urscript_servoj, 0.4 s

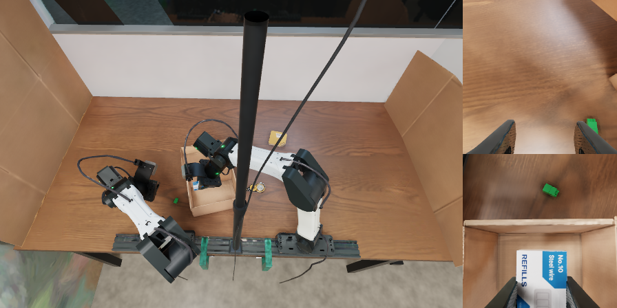R joints 57 107 82 -44 -23 -44, 183 137 139, -13 48 -87, 97 25 -1, 29. L joints 46 51 30 -50 35 57, 186 317 129, 62 -17 -77, -26 -96 1, 39. Camera -198 18 945, 54 1 -84, 2 -100 1
servoj([0.9991, 1.8627, 1.4264, -0.7737, -0.3990, -0.7695]) # right
rq_move(173) # right
servoj([0.7995, 0.8836, 0.5321, -0.8733, 0.6070, 0.9879]) # left
rq_move(145) # left

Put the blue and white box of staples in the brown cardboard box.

servoj([1.0295, 1.9574, 1.2045, -0.4950, -0.3775, -0.7392]) # right
rq_move(216) # right
rq_move(147) # left
